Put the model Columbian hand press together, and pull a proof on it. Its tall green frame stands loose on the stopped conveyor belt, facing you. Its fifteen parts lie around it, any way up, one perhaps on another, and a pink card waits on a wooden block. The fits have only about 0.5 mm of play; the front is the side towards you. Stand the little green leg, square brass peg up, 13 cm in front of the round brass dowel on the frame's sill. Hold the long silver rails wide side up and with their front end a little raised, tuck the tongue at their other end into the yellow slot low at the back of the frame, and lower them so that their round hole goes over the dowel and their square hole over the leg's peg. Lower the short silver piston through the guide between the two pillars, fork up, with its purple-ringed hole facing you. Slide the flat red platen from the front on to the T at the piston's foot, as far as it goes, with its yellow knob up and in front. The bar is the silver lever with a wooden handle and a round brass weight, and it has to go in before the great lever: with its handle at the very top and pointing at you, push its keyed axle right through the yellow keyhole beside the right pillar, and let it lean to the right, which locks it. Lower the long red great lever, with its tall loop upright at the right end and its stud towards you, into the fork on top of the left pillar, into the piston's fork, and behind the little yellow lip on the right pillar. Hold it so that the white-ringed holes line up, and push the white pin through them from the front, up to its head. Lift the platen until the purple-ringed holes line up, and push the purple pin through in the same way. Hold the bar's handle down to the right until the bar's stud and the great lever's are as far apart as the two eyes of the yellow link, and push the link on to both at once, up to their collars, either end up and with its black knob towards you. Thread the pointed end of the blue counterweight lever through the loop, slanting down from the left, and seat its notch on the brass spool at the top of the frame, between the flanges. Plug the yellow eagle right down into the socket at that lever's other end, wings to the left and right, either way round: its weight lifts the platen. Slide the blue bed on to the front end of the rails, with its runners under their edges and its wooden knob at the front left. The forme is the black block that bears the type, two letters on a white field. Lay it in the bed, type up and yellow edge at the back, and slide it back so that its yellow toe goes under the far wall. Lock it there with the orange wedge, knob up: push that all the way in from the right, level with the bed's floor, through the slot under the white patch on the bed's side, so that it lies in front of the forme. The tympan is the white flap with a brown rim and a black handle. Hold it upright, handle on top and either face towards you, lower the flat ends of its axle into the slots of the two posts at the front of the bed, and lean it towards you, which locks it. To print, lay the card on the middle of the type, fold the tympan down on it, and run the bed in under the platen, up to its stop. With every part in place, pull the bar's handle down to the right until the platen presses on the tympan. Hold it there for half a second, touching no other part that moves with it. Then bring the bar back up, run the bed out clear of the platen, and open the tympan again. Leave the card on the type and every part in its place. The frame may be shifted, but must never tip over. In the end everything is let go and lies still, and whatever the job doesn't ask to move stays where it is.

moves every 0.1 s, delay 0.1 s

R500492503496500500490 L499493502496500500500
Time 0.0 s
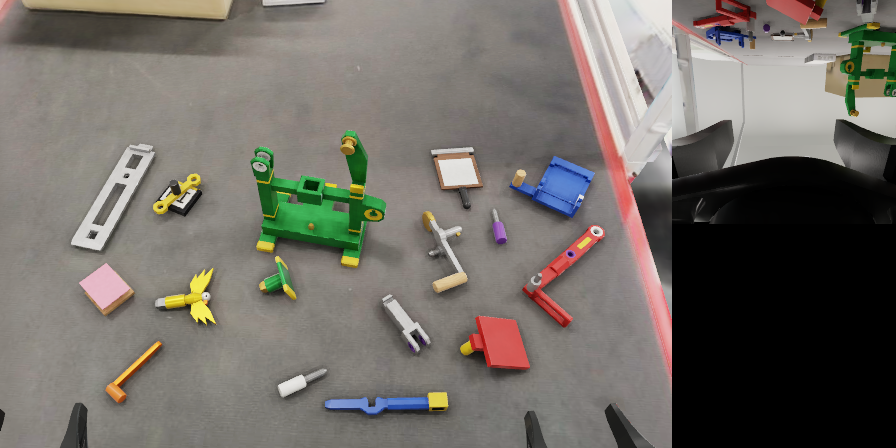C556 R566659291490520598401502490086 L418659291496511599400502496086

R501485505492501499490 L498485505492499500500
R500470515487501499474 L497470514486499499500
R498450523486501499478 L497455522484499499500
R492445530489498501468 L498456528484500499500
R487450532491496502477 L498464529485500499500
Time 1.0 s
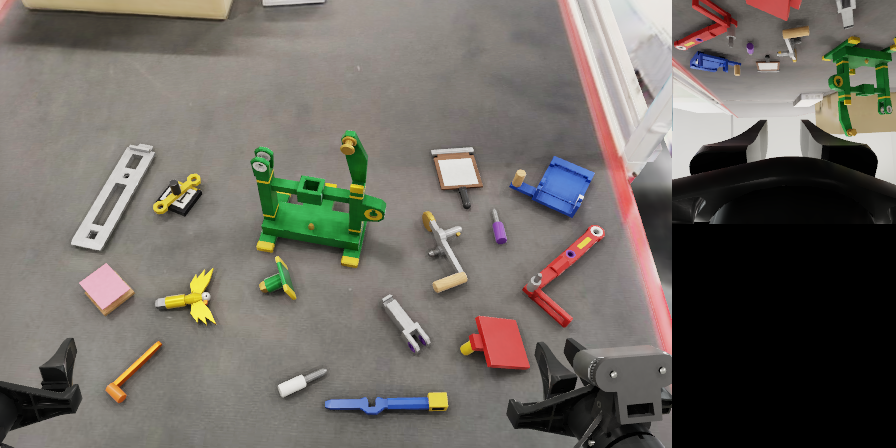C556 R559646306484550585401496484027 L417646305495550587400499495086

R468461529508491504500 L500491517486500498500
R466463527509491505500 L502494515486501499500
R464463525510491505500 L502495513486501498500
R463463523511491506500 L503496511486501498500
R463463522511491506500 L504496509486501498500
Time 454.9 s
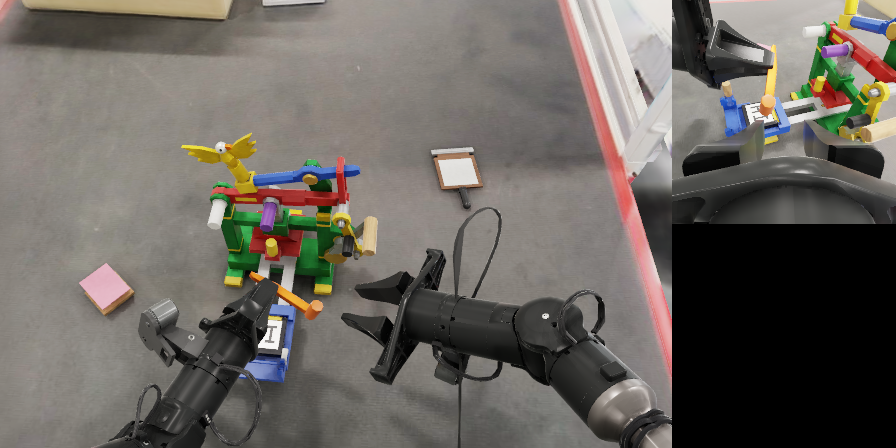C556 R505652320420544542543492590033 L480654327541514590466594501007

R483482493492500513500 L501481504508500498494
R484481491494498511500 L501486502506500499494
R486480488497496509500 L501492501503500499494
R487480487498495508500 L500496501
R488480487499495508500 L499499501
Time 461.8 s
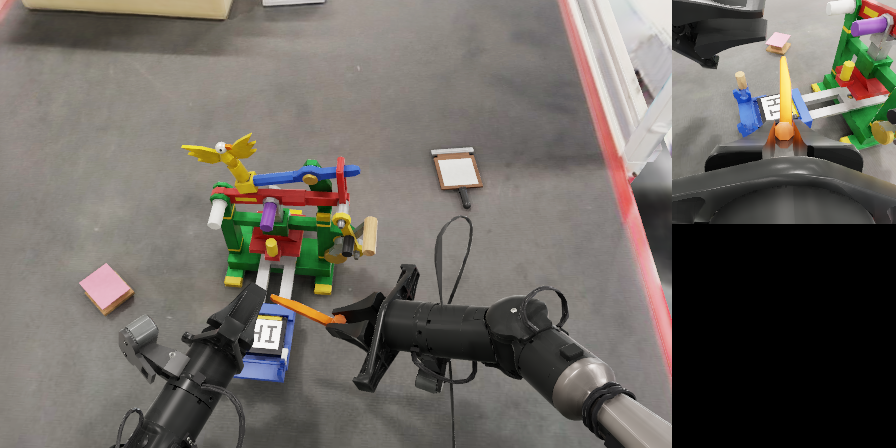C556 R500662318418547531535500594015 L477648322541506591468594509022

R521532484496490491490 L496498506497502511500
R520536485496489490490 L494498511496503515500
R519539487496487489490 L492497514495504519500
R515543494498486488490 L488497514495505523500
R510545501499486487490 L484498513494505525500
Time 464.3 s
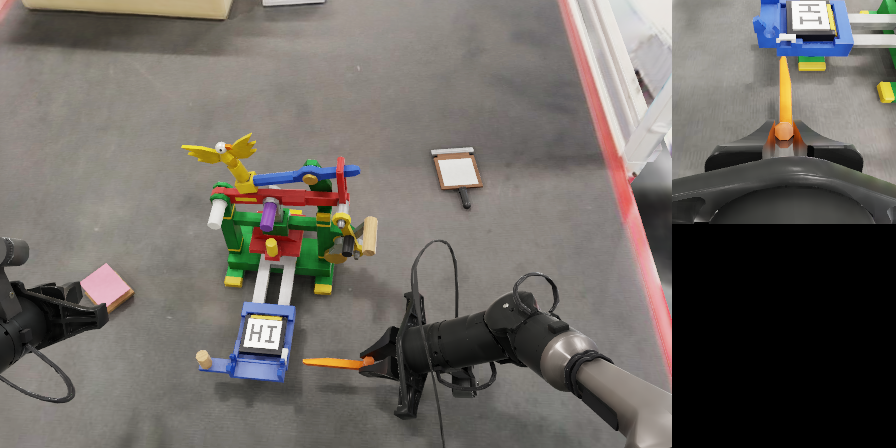C556 R510683313426566509511498599015 L423643319503567574400508498022

L493507489492500503500
L495508490492500502500
L495508491493500501500
L495508491493500501500
L495508491493500501500
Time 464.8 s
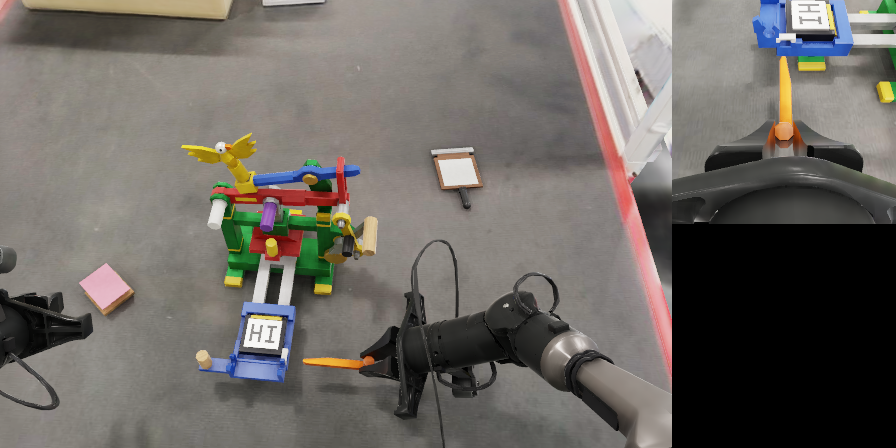C556 R510683313426566509511498599015 L419643316498570571400501497022

L497508493493500501500
L500507495493500499500
L502507496494500498500
L503508496494500498500
L503509497494500498500
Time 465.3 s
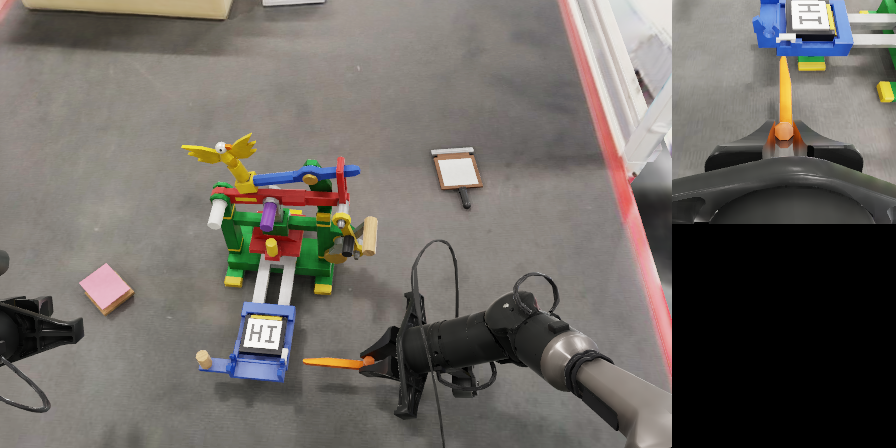C556 R510683313426566509511498599015 L417642315497571571400498497022

L503509497494500498500
L503507498496500498500
L503506499497500498500
L502504500
L502503500
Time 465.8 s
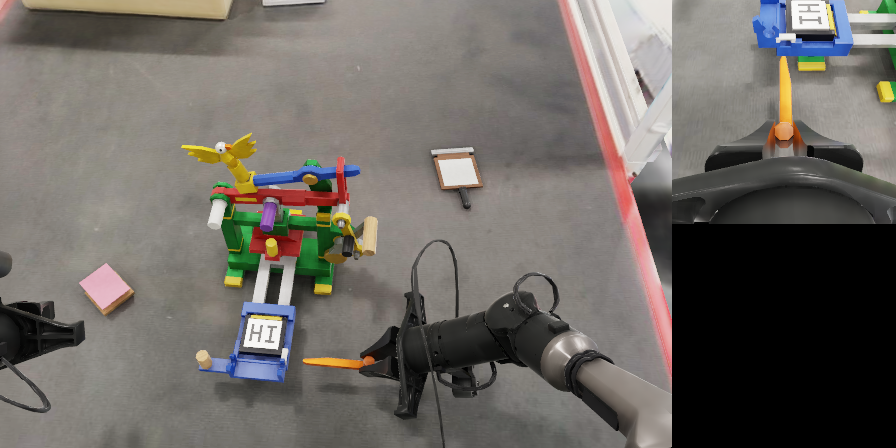C556 R510683313426566509511498599015 L417644314497573568400499497022

hold
hold
hold
R497498504
R494496509502501500490
R490496508
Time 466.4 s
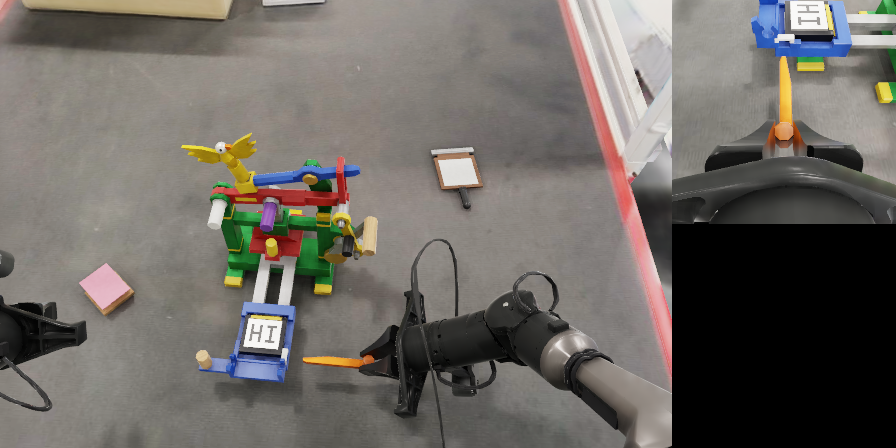C556 R510683314426566510511497599015 L417644314498574567400500497022

R486498504
R485499500
R486499499
R489498500
R492499498498501500490
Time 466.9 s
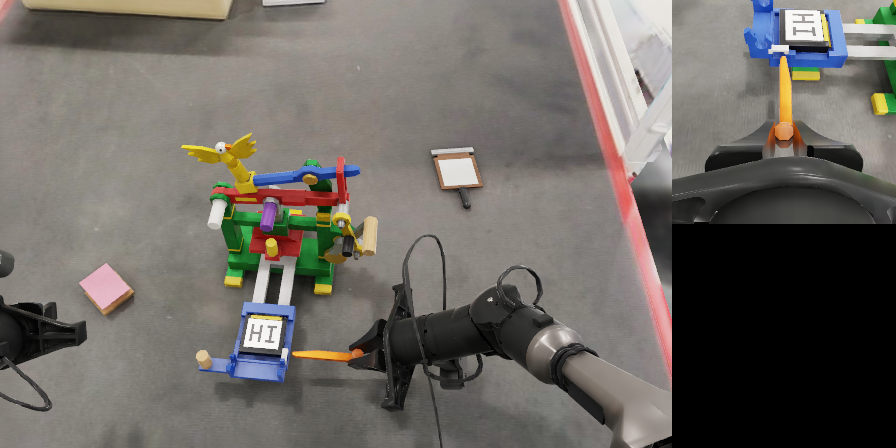C556 R506683315426567510510496599014 L417644314498574567400500497022

R493500495
R494502493497500500490
R495502493
R497502494
R497501495
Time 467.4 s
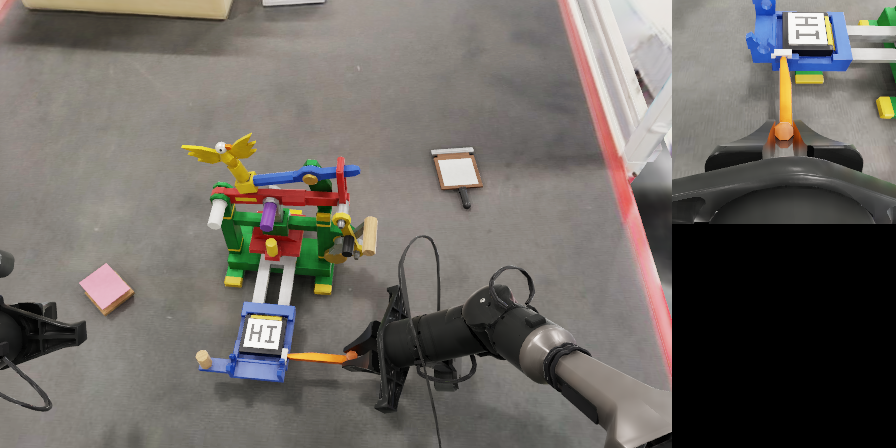C556 R504683314426567509510497599014 L417644314498574567400500497022

R498501495
R498501495
R498501495
R498501495
R498500497
R499500498
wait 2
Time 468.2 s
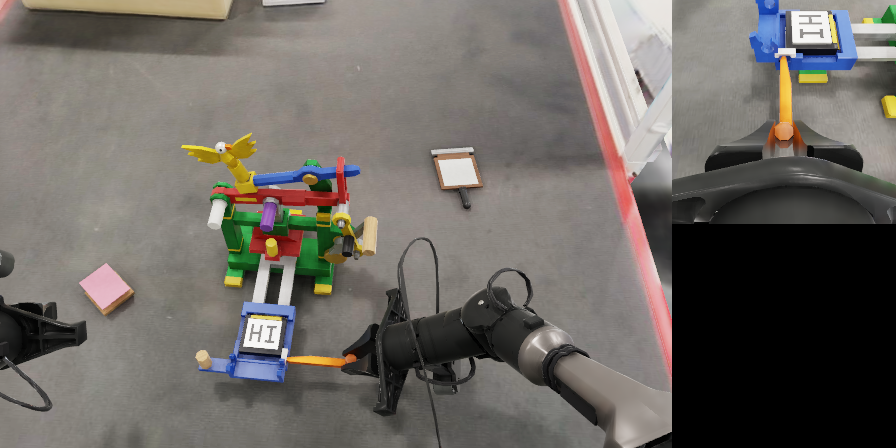C556 R504684313426567509510499599014 L417644314498574567400500497022

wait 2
R498499500
R497498500
R496498500
R495498501
R493498501
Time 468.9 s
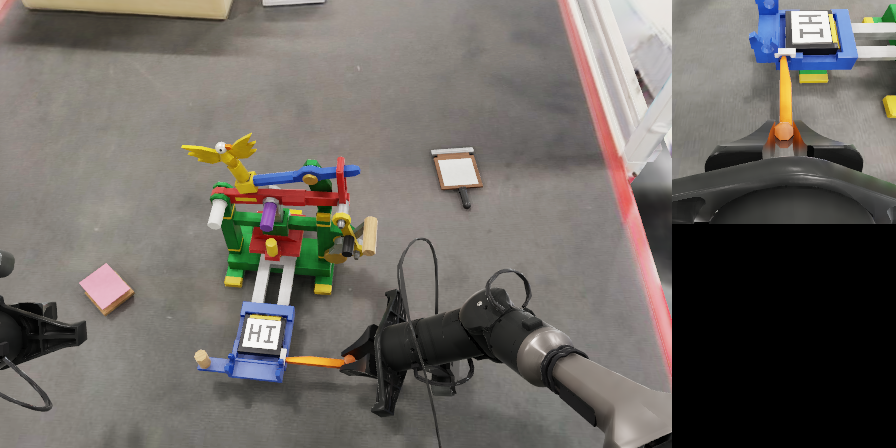C556 R504684313426567509511500599014 L418644314498574567400500497022

R491497502
R500500500500500500490
R500500500
hold
hold
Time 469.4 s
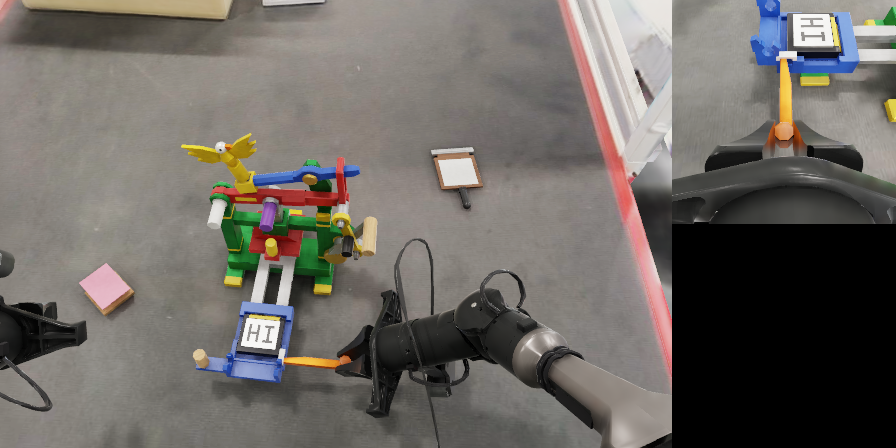C556 R502684313426567509512500599014 L418644314498574567400500497022

R504500499
R507499499
R509499498500498500490
R510500500
R510500503502498500490
R508500503
R505500502
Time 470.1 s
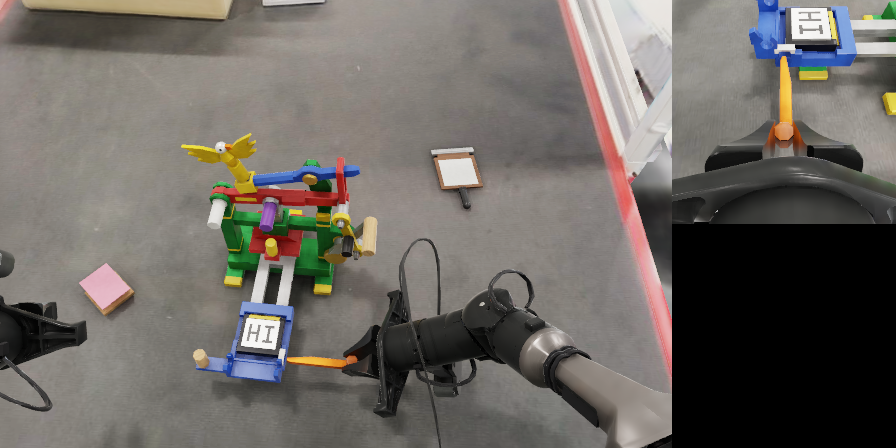C556 R505684313426567509512500599014 L418644314498574567400500497022

R503499500
R502499500
R502499500
R502499500
R502499500
hold
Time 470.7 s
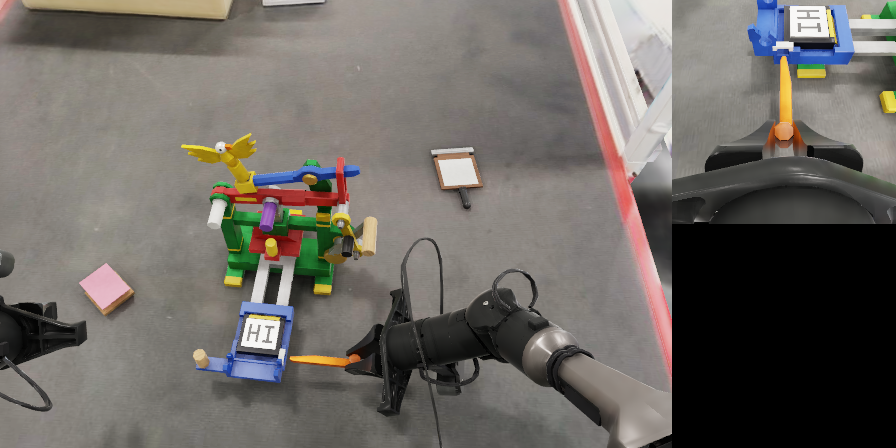C556 R505684313426567509511499599014 L418644314498574567400500497022

hold
R497500501
R494500503
R492500504501501501490
R491500505
R492501502500500500490
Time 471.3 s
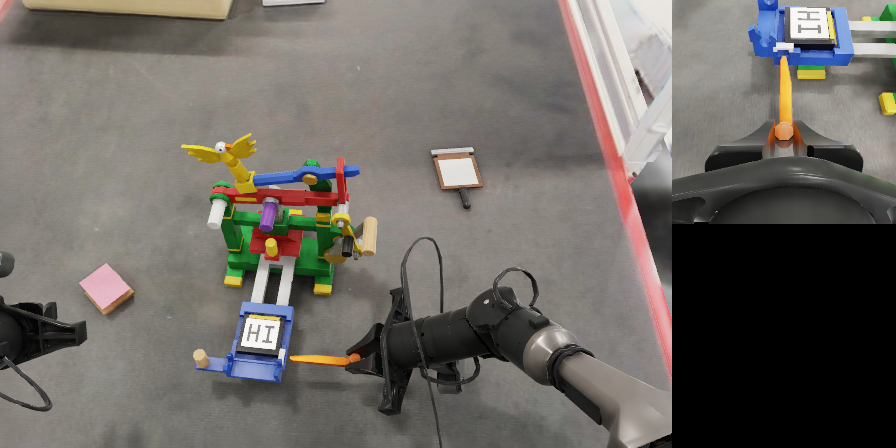C556 R505684314426567509510498599015 L418644314498574567400500497022

R494500499
R495500499
R497501501
R498501501
R498501501
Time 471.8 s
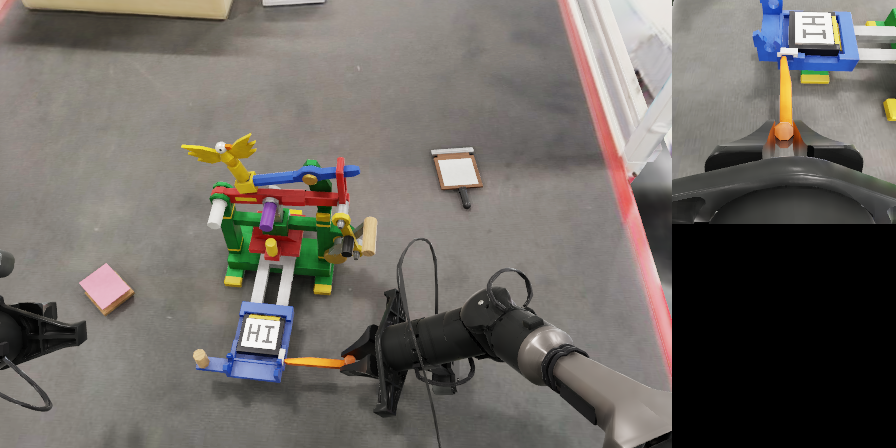C556 R504684313426566508509498600015 L418644314498574567400500497022

R498501501
R498501502
R498500502
hold
hold
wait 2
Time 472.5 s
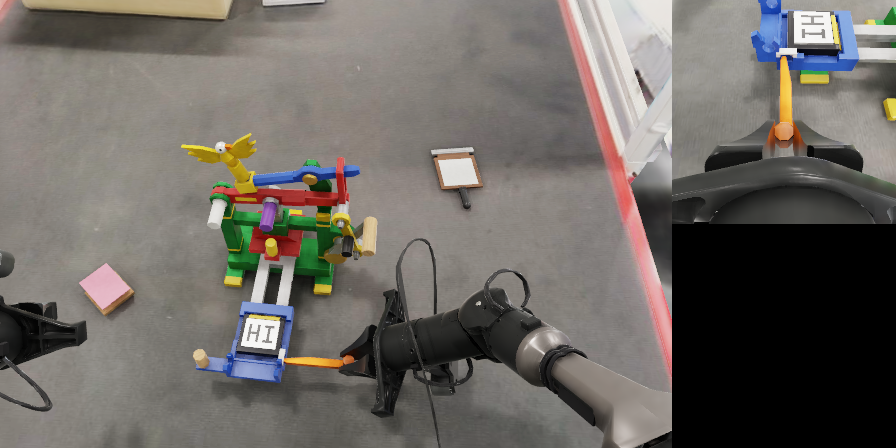C556 R503684313426567508510499599015 L418644314498574567400500497022

R498500502
R496499502
R495499502
R495500501
R493500501
R492499502
R494499502
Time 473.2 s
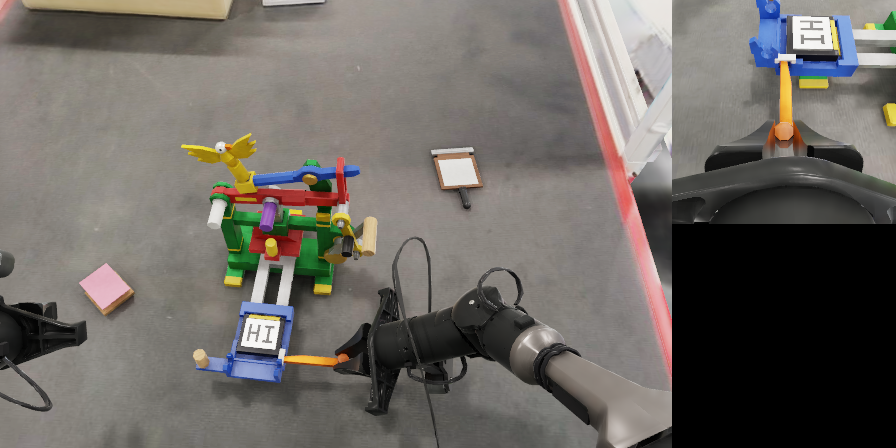C556 R501684314426567508510498600015 L418644314498574567400500497022

R494499502
R493499502
R493499502
R493498503501500500490
R492498503
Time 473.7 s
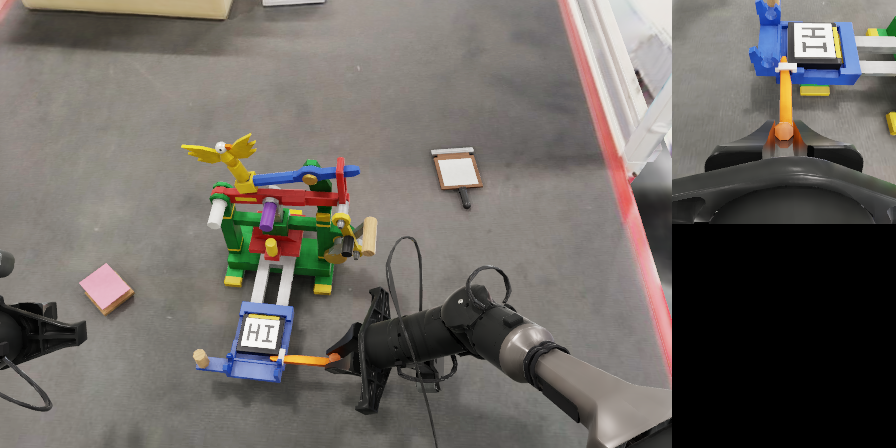C556 R498684314426567508510499600015 L418644314498574567400500497022

R493498503
R492498504502501501490
R500500500500500500490
R500500500
hold
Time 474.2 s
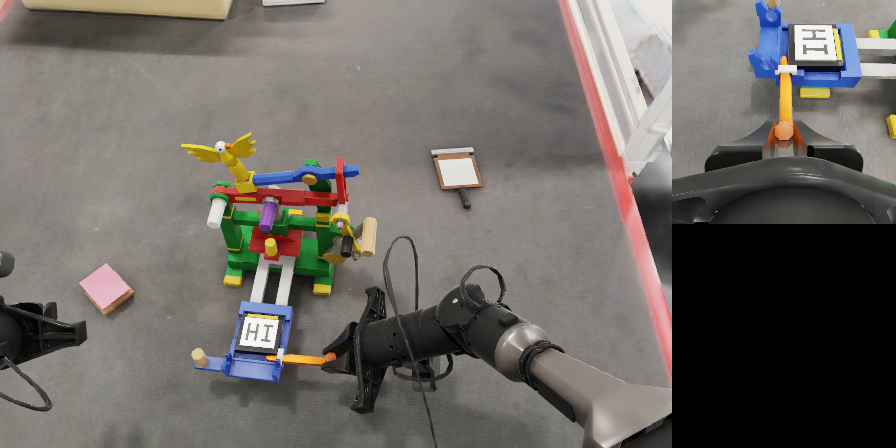C556 R497684314426567508510499600015 L418644314498574567400500497022

hold
R500500499
R501500499500501500490
hold
hold
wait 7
